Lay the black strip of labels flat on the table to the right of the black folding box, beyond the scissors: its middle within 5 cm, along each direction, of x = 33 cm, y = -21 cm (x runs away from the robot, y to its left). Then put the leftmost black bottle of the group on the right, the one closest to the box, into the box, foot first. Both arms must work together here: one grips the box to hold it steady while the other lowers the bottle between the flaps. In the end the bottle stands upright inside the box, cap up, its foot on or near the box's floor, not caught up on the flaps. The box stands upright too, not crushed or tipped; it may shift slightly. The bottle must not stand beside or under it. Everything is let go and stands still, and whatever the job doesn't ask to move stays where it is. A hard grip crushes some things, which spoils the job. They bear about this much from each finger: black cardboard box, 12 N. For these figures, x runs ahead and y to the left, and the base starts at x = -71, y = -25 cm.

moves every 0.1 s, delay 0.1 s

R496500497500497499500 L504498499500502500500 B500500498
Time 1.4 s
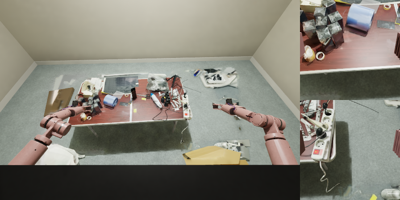C552 R615678381500567574600496504081e620622253 L387682376498569572600502502082e384622249 E500552

R491498495500493498500 L508495498501504499500
R484497490499488496500 L513493496501506499500
R478496486498483495500 L516492495500507500500
R474496482498479494500 L524489493500511499500
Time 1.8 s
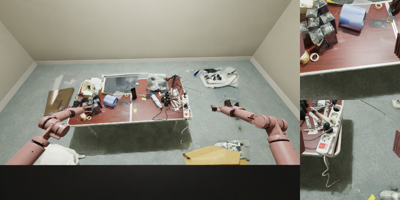C552 R610678377492568572598493517081e625621252 L392680374504569573600501494082e381621248 E500552

R471496480499478493500 L531485491501515498500
R470495479499477493495 L535483489502517499500
R470496478498477493495 L537483487501518499500
R471496479498477493494 L537483487501518498500
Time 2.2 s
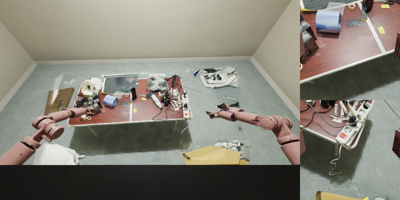C552 R597677367475572565586485549079e639616252 L406674370522568570596499471082e370618248 E500552

R470496479498477494500 L537481488501518498500
R472495480499478493495 L538482488501518499500
R471495480499477493500 L538482489501519499500
R470496480498477494500 L538482488501519499500
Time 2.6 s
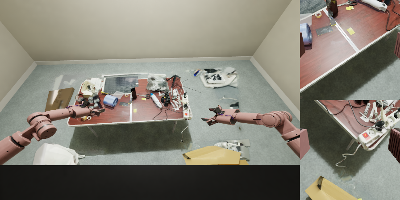C552 R584676357462577551561480576073e648611257 L422668364542567562584497445082e357612255 E500552

R471495480498478493500 L538482488501518498500
R471495480499477493500 L538482488501518498500
R471494481499477494500 L537481489501518499500
R470495480499477494494 L538481488501519499495
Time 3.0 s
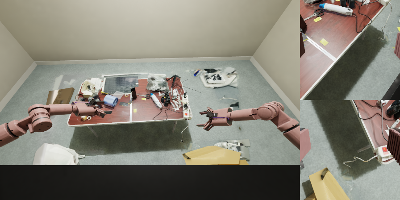C552 R569674345454583531524478595072e649607270 L441659358561565545562496421082e348602270 E500552

R470495481499477494494 L538481489502519498495
R471495480499478494494 L538481489502518498500
R470494481499477494500 L540480488501518498500
R470495480498477493500 L540480488501519498500
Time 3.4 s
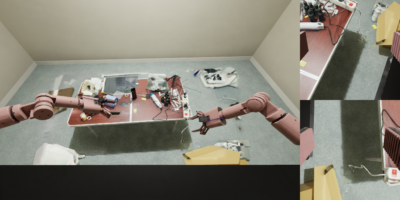C552 R558673335454588514492480598066e644606280 L456653353573562529539497408078e347593286 E500552

R469494481499478494500 L539479489501519499500
R470494481499477494495 L540479489501518499500
R470495480499477494495 L541479489501518498500
R469495480499477494494 L541479488501518497500
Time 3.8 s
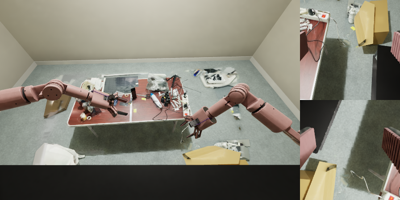C552 R546672325461592496457486589063e631605292 L472646348578562508512498401078e356585302 E500552

R470495480499477493500 L541478488501518497500
R469494480499477494500 L539481487500518498500
R469494481498477494500 L537481489501516498500
R472495481498479494500 L530484491501512498500
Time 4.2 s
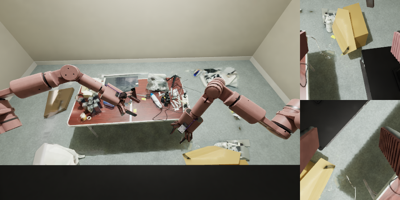C552 R533670315474595481427493568059e612603301 L487640342579560486484499401078e372584312 E500552

R476496484499482495500 L522487494500509499500
R482496489500487497495 L516492495500507499500
R488497494500492498495 L513493496501505499500
R495499498500496498500 L507496497
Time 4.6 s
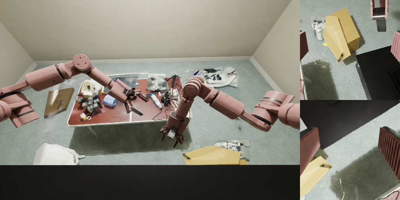C552 R524669308485596475413499549057e596598305 L496636340577559476471500404078e383582316 E500552

R499499501 L503497499
R501499502 L501498499
R501499502 L501498499
R501499502
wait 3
R500507501e501508500 L500507500e501507500
R500514500e501515500 L501514500e501515500
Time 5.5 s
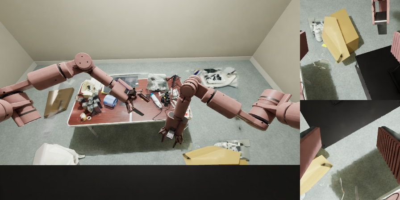C552 R523669308487596474412501547055e593598306 L497635340577559476470500405078e385583317 E500552

R500518500e502518500 L500518500e501518500
R500518500e501518500 L500518500e500517500
R500517500e501518499 L500518500e501517500
R500518500e501518499 L500518500e501518500
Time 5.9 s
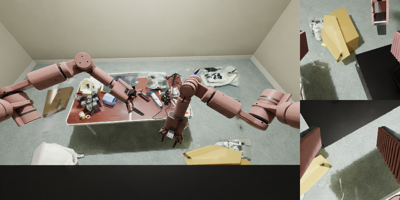C552 R524670308487596475412501547055e593598306 L497636339577559475469500405078e385583317 E500552

R500517499e502519502 L500517500e499518501
R500518500e502521502 L499519500e499519501
R500518501e501519500 L500518500e500518501
R500518501e501518500 L500518500e500518500
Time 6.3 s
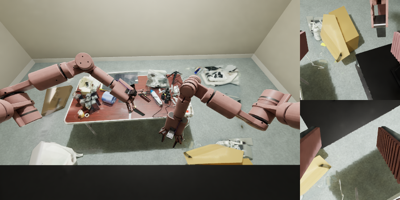C552 R523669308487596475412501547055e593598305 L497635339577559475469500405078e385583317 E500552

R500516499e502520502 L498518501e498518502
R500518500e502521502 L500518500e499520502
R500518501e502520501 L500518500e500519501
R500518500e502519500 L500518500e500518500
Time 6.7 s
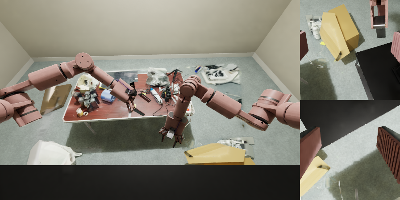C552 R523669308487596475412501547055e593597305 L498634339577559475469500405078e385582317 E500552

R500518500e502518499 L500518500e500517500
R500517500e501518499 L500518500e500517500
R501516500e502519502 L500517500e499518501
R500518500e502521502 L499519500e499520501
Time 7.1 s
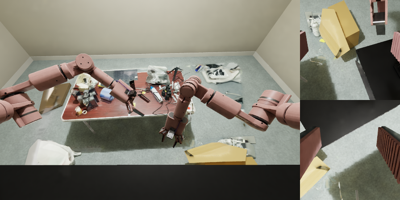C552 R524670308487596475412501547055e593598305 L497636339577559475470500405078e385582316 E500552

R500518500e502519500 L500518500e500519500
R500518500e502518500 L500518500e500518500
R500516500e502520502 L499517501e498517502
R500518501e502521502 L500519500e499519502
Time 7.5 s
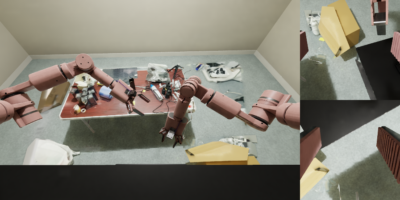C552 R524670308487596475412501547055e593598305 L497636339577559475469500405078e385583316 E500552

R500519500e502520500 L500518500e500519500
R500518500e501519500 L499518500e500518500
R500517500e501518500 L500518500e500518500
R500518500e501518500 L500518500e501518500
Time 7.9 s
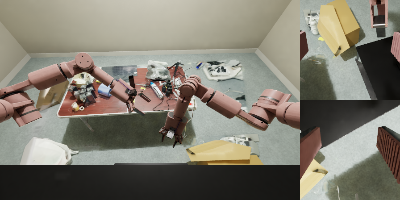C552 R523669308487596475412501547055e593597306 L498634339577559475469500405078e385582317 E500552

R500518500e502518500 L500518500e500517500
R500517500e501518500 L500518500e500517500
R500517500e501518499 L500518500e501518500
R500518501e501518500 L500518500e501518500
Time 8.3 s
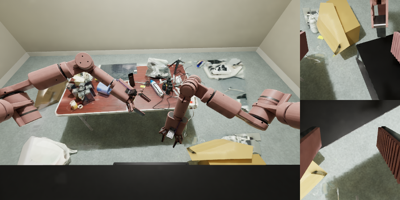C552 R523669308487596475412501547055e593598305 L497635339577559475469500405078e385582317 E500552

R501511500e502513502 L499511501e498512501
R500506500e502509502 L500506500e499507502
R500503500e502506502 L500503500e499504502
R500502500e502506502 L500503500e498504502
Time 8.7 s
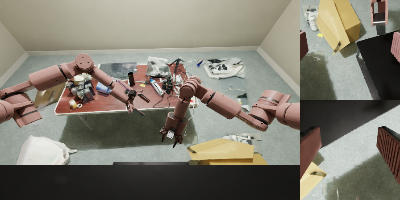C552 R523670308487596475412501547055e593598305 L497635339577559475469500405078e385583316 E500552

R500504500e501505500 L500504500e500504500
R500503500e501503500 L500503500e500503500
R500503500e501504500 L500503500e500503500
R500502500e501504501 L499503500e499503501
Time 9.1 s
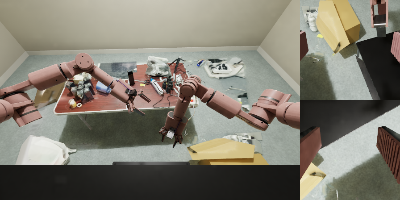C552 R523669308487596475412501547055e593598305 L498635339577559475469500405078e385582317 E500552

R500502500e502505501 L500503500e499504501
R500503500e502505501 L500503500e499504501
R500503500e502506502 L500503500e499504502
R500503500e502507502 L500503500e499505502
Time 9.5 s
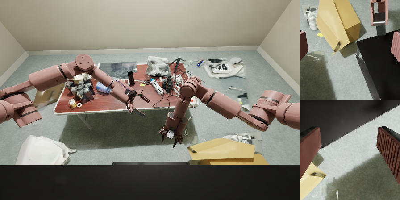C552 R524669308487596475412501547055e593597305 L498635339577559475469500405078e385582317 E500552

R500504501e502505500 L499504501e500505500
R500503500e502503500 L500503500e500503500
R500503500e502504500 L500503500e500503501
R500503500e502505501 L500503500e499503501
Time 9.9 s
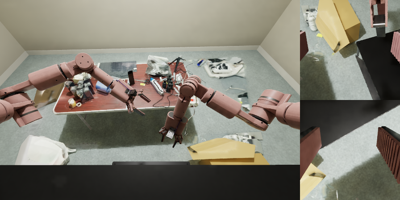C552 R523669308487596475412501547055e593598305 L497635339577559475469500405078e385583317 E500552

R500503500e502505501 L500504500e499504501
R500502500e502506502 L500503500e499504501
R500502500e502506502 L500503500e498504502
R500503501e502504500 L499503501e499503501
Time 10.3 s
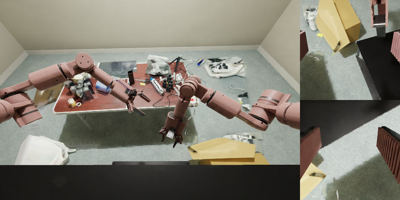C552 R523669308487596475412501547055e593597305 L498634339577558475469500405078e385582317 E500552

Re502502500 Le500501500
Re502501500 Le500501500
Re502501500 Le500501500
Re502502500 Le500501500
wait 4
B505501502
B509502503
B514504505
B518505505
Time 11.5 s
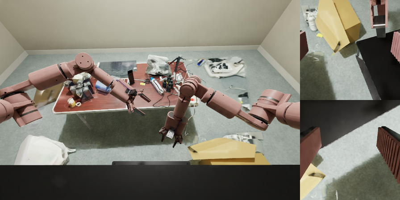C552 R523669308487596475412501547055e593598306 L498635339577559475469500405078e385582317 E500552

B519506506
B520506506
B519506506
B519506506
